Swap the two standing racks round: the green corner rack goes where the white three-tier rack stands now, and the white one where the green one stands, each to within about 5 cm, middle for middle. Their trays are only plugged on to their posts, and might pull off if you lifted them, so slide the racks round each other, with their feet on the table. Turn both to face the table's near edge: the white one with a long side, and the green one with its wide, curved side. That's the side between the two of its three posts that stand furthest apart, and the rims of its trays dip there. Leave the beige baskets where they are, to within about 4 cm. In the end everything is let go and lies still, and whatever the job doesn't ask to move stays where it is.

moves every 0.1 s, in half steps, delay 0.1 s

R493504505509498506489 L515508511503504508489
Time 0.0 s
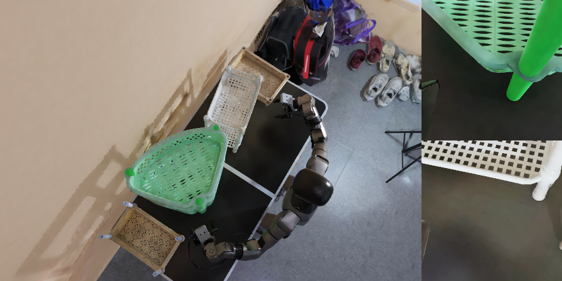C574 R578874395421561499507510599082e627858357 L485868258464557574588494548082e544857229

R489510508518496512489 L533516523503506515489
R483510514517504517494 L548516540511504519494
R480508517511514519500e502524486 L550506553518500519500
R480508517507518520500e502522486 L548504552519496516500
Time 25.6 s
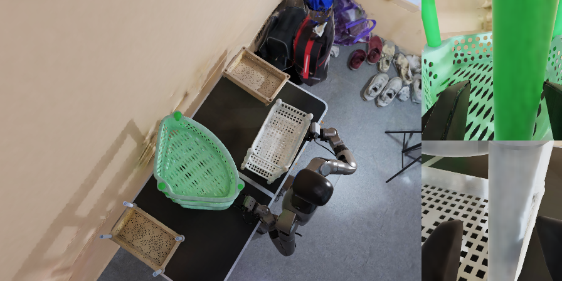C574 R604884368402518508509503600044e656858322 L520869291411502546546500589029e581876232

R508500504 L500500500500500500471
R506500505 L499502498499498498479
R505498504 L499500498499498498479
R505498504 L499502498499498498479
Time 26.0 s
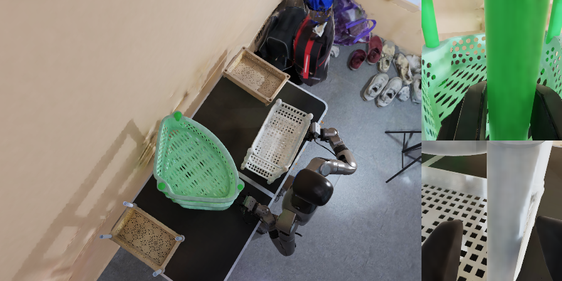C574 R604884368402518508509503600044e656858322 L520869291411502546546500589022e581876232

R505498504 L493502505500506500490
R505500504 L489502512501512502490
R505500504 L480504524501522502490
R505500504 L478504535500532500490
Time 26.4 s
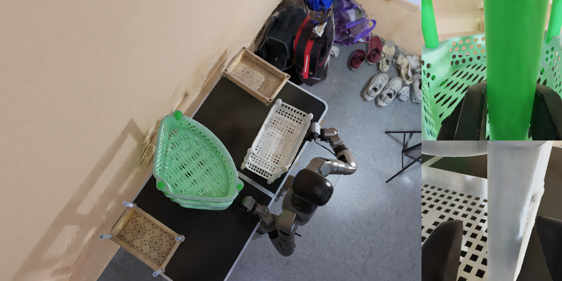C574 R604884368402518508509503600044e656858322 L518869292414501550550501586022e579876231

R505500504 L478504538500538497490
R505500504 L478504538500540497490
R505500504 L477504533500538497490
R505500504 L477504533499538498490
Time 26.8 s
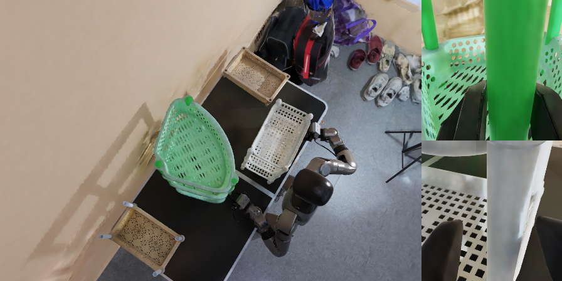C574 R604884368402518509509503600044e656858322 L515869299427501569569501573022e571875231

R504500502 L476504532499538498490
L476504532499538498490
L479506532499538496490
L480506534499536496490
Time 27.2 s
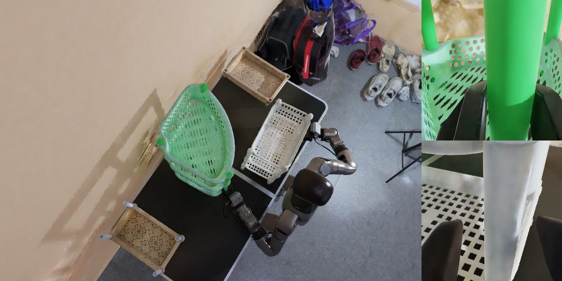C574 R604884368402518509510503599044e657858322 L511869305445500584584501555022e562874232

L481506535498536497490
L482506537498538497490
L485506542498538497490
L488506545498538497490
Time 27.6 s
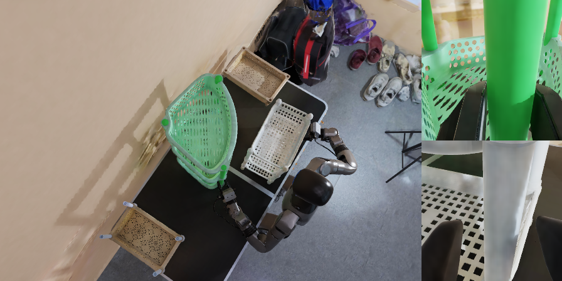C574 R604884368402518509510503599044e657858322 L508869312465500594594501535022e553873237

L491506550498536497490
L494506553498536497490
L498508560498536497490
L500506563498534497490
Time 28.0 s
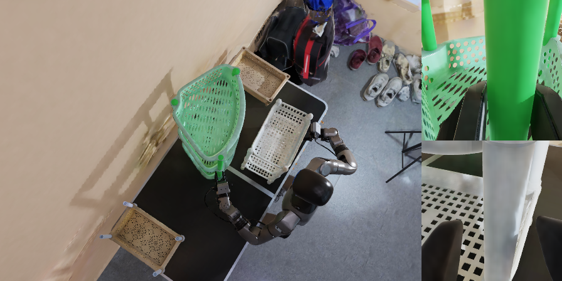C574 R604884368402518509510503599044e657858322 L508869322487500599599500513022e545871247

L504506568498532497490
L507506569498528497490
L504506544496518498490
L504506537496514498490
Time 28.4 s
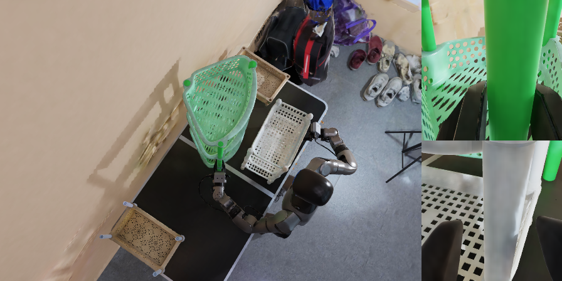C574 R604884368402518509510503599044e657858322 L509869334505500600600500495022e540868258

L502506538496512498490
L505504543496512498490
L505504535496512498490
L502504520496508498490
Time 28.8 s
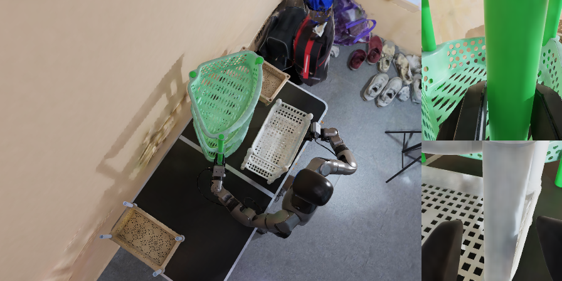C574 R604884368402518509510503599044e657858322 L510869340511500599599500489022e538866265

L503504518499506498490
L503504518
L502502520496504498490
L504504519496506498490
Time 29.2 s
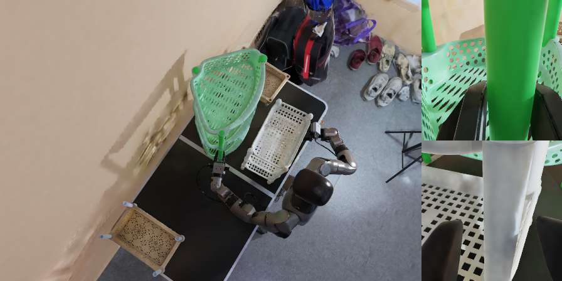C574 R604884368402518509510503599044e657858322 L511869343513499599599500487022e538864270

L505504518496506498490
L505502518496506498490
L505502514
L504504509
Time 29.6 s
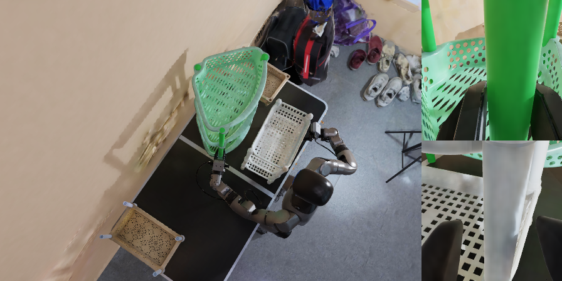C574 R604884368402518509510503599044e657858322 L511869346516500599599500484022e537862273

L502502506
L502502506
L502502503
L502502503
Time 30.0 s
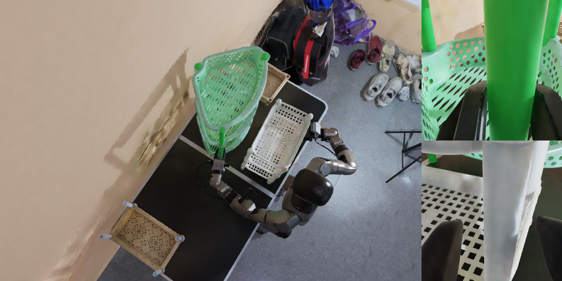C574 R604884368402518509510503599044e657858322 L511869346516500599599500484022e537862273

L502502503
L502502503
L502502503
R500500500500500500460 L502502503496502498534
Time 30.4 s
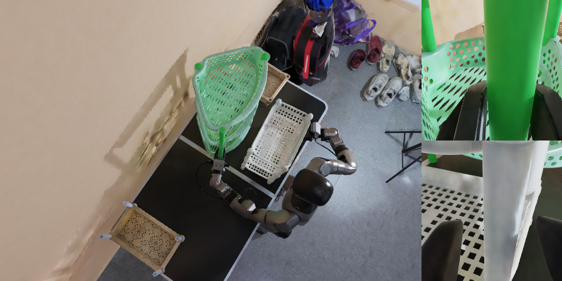C574 R604884368402518509510503599044e657858322 L511869346516500599599500484022e537862273

R500500500500500500460 L502502503497502500534
R500500500500500500472 L498494504502500499526
R500500500500500500483 L491482504506498501507
R500500500500500500482 L491480504
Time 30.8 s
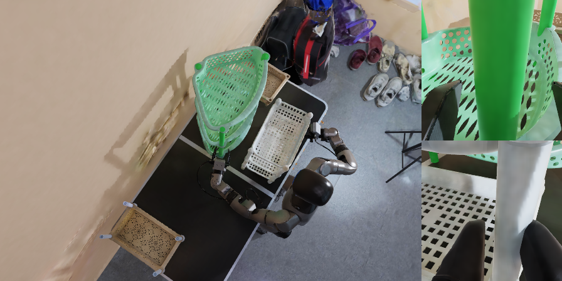C574 R604884368402518508509503600019e657858322 L513873346518504598598498482054e538863273

R500500500500500500482 L491476504
L491476504
R494502487 L483476480504498502500
R487504475 L478476454501498502500
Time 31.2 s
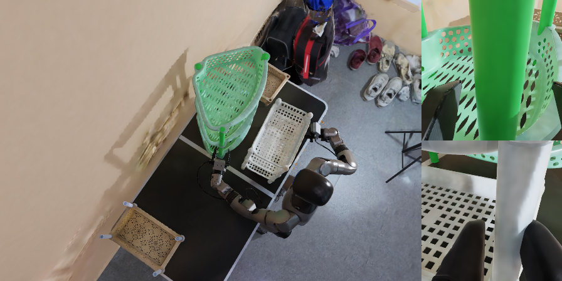C574 R604884368402518509510503599019e657858321 L512873345517504598598499483054e538863271

R477504460 L474474435503494500500
R468504451 L476466431507492500500
R467504450500492500490 L477464436508492501500
R467504450500492500490 L474462435508490501500
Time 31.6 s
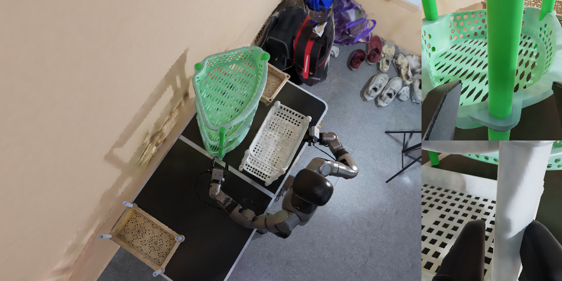C574 R601884362402517511512502599018e657857316 L509875331515508599599498486054e538866260

R468504451499492498490 L471466430508486501500
R469504453497492500490 L469468431508484501500
R467504453497492500490 L467466433508484501500
R467504453497492500490 L465466429507482503500
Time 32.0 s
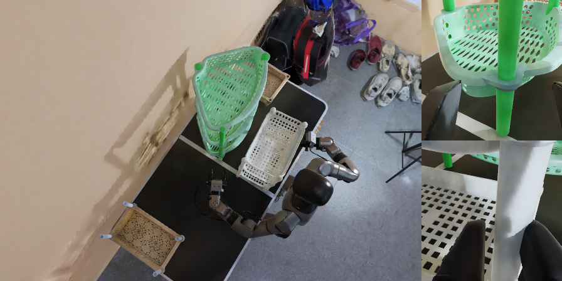C574 R596884356402517510510502599018e658857313 L507875319508508599600498492054e540867249

R467504453497492500490 L465468429507482503500
R467504453497490500490 L467468428507480503500
R467504450499490498490 L464470425507480503500
R468504451497488500490 L464468428508480504500
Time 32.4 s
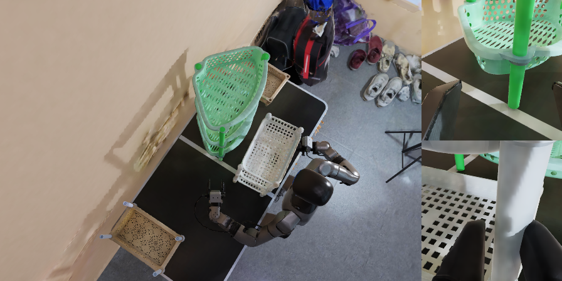C574 R591884349402517507508502600018e657857310 L503875305498510599600497502054e543866240

R466504451497488500490 L463468426508478504500
R464504449497486500490 L465468422508478504500
R466504451497486500490 L464468425506478505500
R464504449497486500490 L464468425506478505500
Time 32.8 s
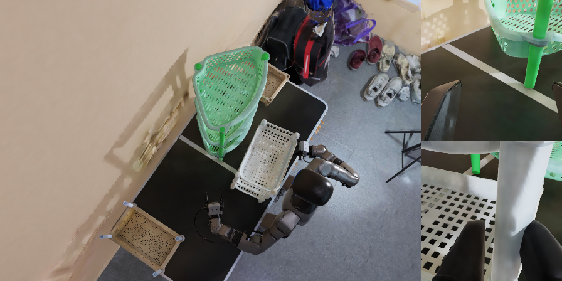C574 R587884343402517503503501600018e657858308 L499875292487511598599497514054e547865233

R462504449497484500490 L465470419505476507500
R460504450497484500490 L465470419503476505500
R458504447497484500490 L464470418503474505500
R454504445497484500490 L463470416506474505500e516494481
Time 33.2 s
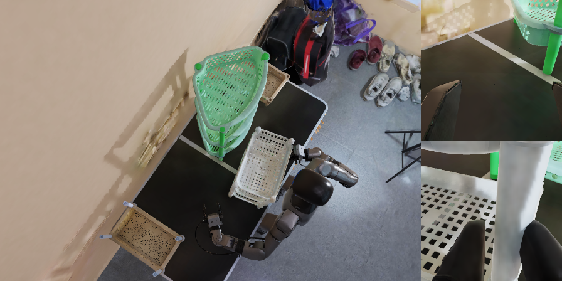C574 R580884337401517497497501600018e656860308 L496875279475513596597497525054e551863227

R455504446497482500490 L465472419505474507500e514496485
R452504446498482497490 L467474415502472506500
R448504444498482497490 L471480410500472503500
R448504444498482497490 L471476413500474503500
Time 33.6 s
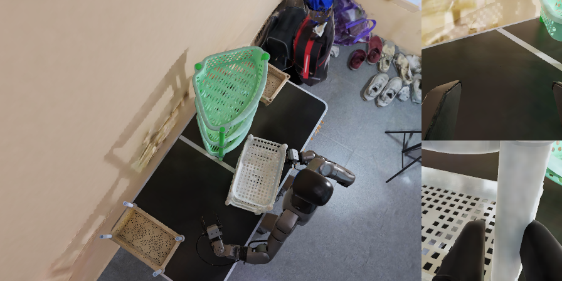C574 R572884330402517489489501599018e653864311 L493875266462514592592497538054e554862224

R441504444498480497490 L474472414501472504500
R435504443498480497490 L476472410501472504500
R437504444498480497490 L478472413502472506500
R434504448498484497490 L479470417502472506500
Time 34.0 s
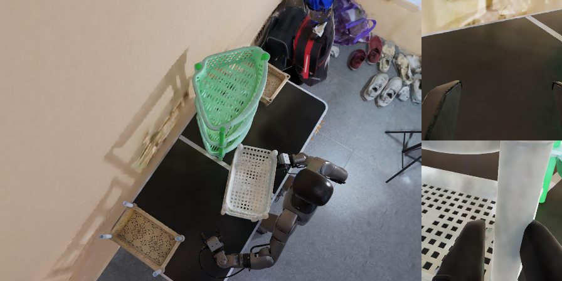C574 R561884323404517480480501598018e646872315 L491875252450518585586498551054e557859221

R429504452498486497490 L483472419502472506500
R431506453498488497490 L484470421501474504500
R429506457498490497490 L486470424501474504500
R425506462498492497490 L487472426501474504500
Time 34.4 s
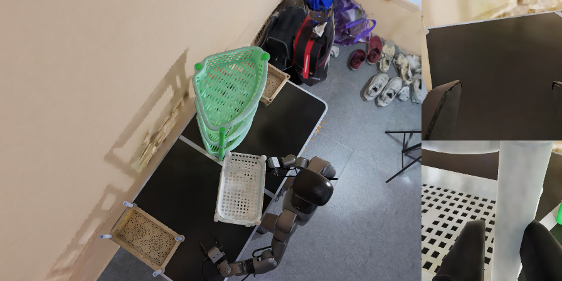C574 R549884318405517475475501597018e634879319 L490874240439520577578498562054e560858218

R427508466499494496490 L489472432503476505500
R426508471499500496490 L490474434502476503500
R424508475499504496490 L491474435501476504500
R435508480 L491474445501480504500
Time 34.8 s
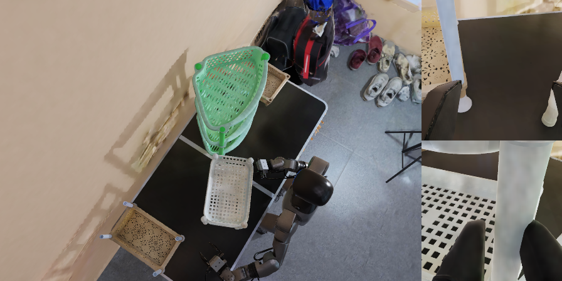C574 R535884317404517478477502597018e620883320 L491874230431522569571498571054e562856217

R435508484499506496490 L490474448502480503500
R430508488500510497490 L492476447502480503500
R448508488502508496490 L493476459502484503500
R475510486e476498500 L492476474502488506500e499496498
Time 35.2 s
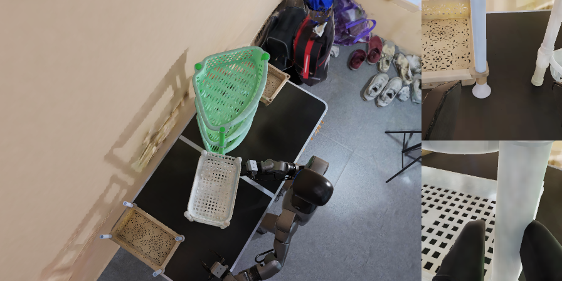C574 R523883317403516484485503599018e610884319 L491873223426523563565498576054e563855216

R465508488504504495490 L491476470502486506500
R469508487502504496490e471496501 L492480474501490504500e499496498
R481510487e483496507 L495484479502492503500e499496498
R469506487502504496490 L495484472501488502500
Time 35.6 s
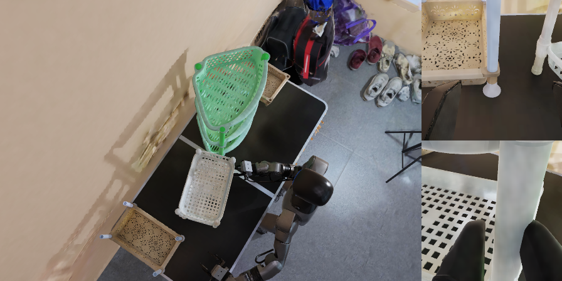C574 R519884317402516488488502599018e605883319 L491872221423522560561498579054e563855216

R470508489501504494490e471494503 L494482475501490504500e500494497
R457510494501510494490 L495482469500488503500
R452506494502514496490 L494482463501486504500
R457510494504512495490 L494482467501486504500
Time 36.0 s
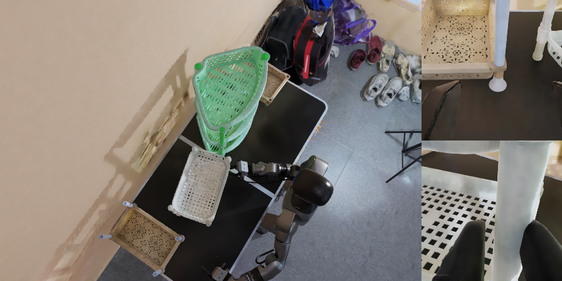C574 R511883318401516496496503600018e600882319 L491873218421524557558498581054e564854215

R463510496504510495490 L492482471501488504500
R466508497504510495490 L492480474501488504500
R468508496504512495490 L493482473501488504500
R474508494505508494490 L494482475501490504500
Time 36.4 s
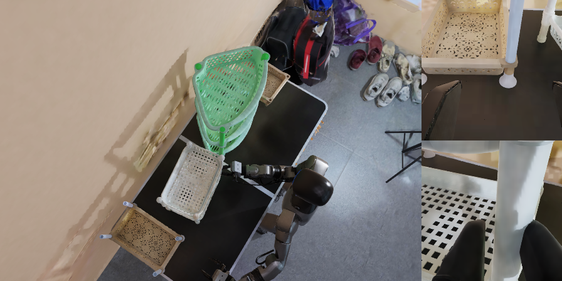C574 R505883319401516504505504600018e594880317 L491873215419524553554499584054e564854215

R481508494505504494490 L494482477502492503500
R483508493505504494490 L493482480502492503500
R484508491504504495490 L493480483501492504500
R489506491505502494490e488494501 L492482486501494504500e497496500
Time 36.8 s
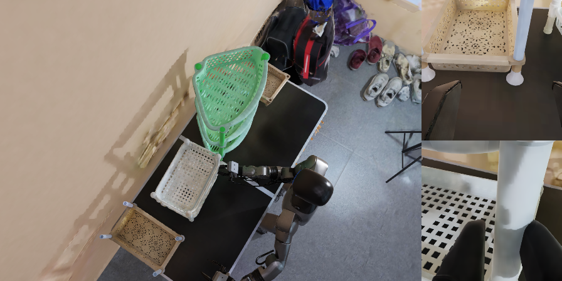C574 R502883320402516510510504599018e590878316 L491873213418525551552498585054e564854215

R489506491505502494490 L492482486502494506500
R486506490507502495490 L493484483501492504500
R486506490505504497490 L495484482501492504500
R492506489 L495484486502494503500
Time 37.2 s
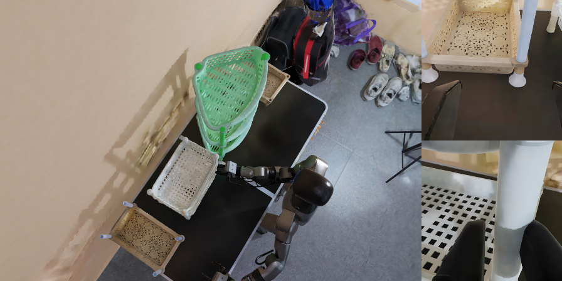C574 R500883321402516514514503599018e589877316 L491872212417524550551499586054e564854215

R497506485504498495490 L495484489502494503500
R499506484505494494490 L495484489502494503500
R499506484505494494490 L495484489501496504500
R499506484505494494490 L495484489501496504500
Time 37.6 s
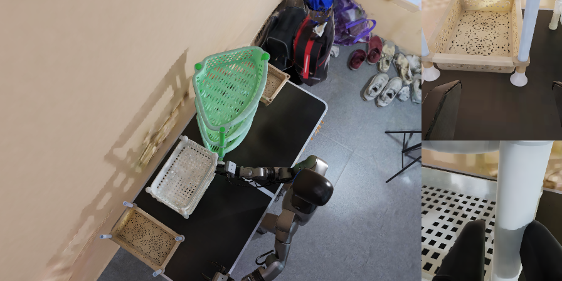C574 R499883322402516515515503599018e588877315 L491872212417525549551498586054e564854215

R499506484504494495490 L495484489501496504500
R499506484504494495490 L495484489501496504500
R499506484505496494490 L495482489501496504500
R499506484505496494490 L495484489501496504500
R499506484505494494490 L493482490502496506500
R499506484505494494490 L495482489501496504500
R499506484505494494490 L494482492501496504500
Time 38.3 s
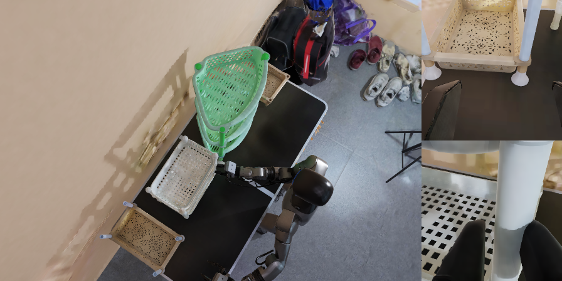C574 R499883322402516515515503599018e588877315 L491872211416524549550498587054e564854215

R499506484504496495490 L496484491
R499506484504496495490 L494482492502498506500
R499506484505496494490 L495484489501496504500
R499506484505494494490 L495484489501496504500
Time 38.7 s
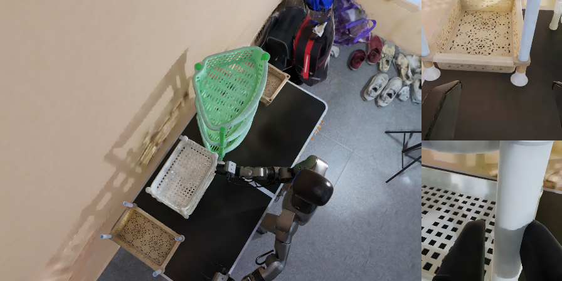C574 R499883322402516515515503599018e588877315 L491872211416524549550498587054e564854215

R499506484505494494490 L494482492501496504500
R497506482504494495490 L494482492501496504500
R499506484504496495490 L494484492501496504500
R499506484504496495490 L495484489501496504500
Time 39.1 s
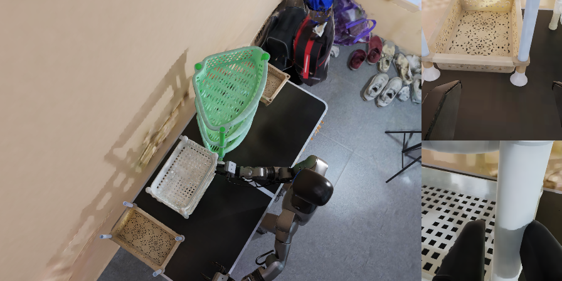C574 R499883322402516515515503599018e588877315 L491872212417525549551499586054e564854215

R499506484505496494490 L495484489501496504500
R499506484505494494490 L495484489502496503500
R499506484505494494490 L495484489502496506500
R497506482504494495490 L493484490502496506500
R499506484504496495490 L493482490501496504500
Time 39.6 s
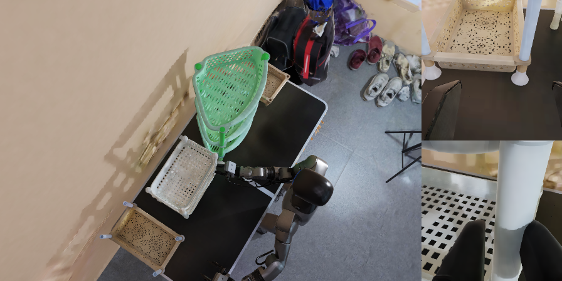C574 R499883322402516515515503599018e588877315 L490872212416524549550499586054e564854215

R499506484504496495490 L495484489
R499506484505496494490 L496484491
R499506484505494494490 L494484492
R499506484505494494490 L494482492501496504500
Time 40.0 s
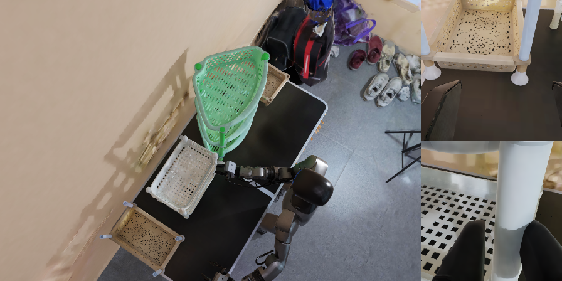C574 R499883322402516515515503599018e588877315 L491872212417525549551498586054e564854215

R497506482504494495490 L493484490501496504500
R499506484504496495490 L493484490502496506500
R499506484504496495538 L495484489502496506500
R499506484505494494538 L495484489501496504500
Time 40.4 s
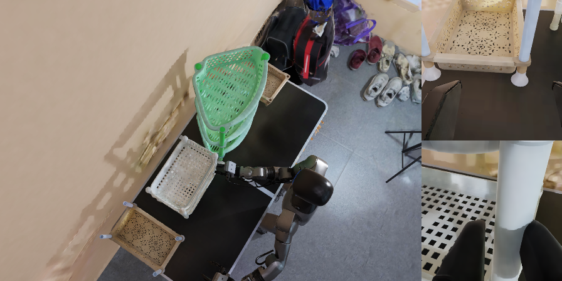C574 R500886322403519515516503599026e588877316 L490872212416524549550499587054e564854215

R496492481506494501529 L496484491
R488466476506492508509 L496484491
R487466475506492508500 L494484492
R487466475506492508500 L494484492
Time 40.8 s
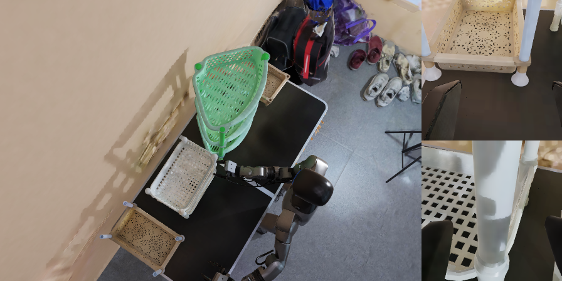C574 R501890324404524517518503598055e589877316 L491872212416524549550499586054e564854215

R487464475507492510500 L496484491
R506460477507492510500 L494484492
R525456480507490510500 L496484491
R518454477507490510500e518510505 L495484489502496503500e497496500
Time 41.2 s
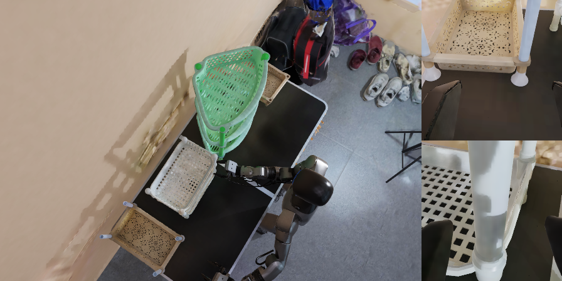C574 R504890325405524517519504598055e591878316 L491872212416524549550499586054e564854215

R499452474507490510500e501500512 L496484491e497496500
R517452469507486510500 L495484489501496504500
R517456471505488511500e515506511 L493484490501496504500e497496500
R531450468505486511500 L493484490501496504500
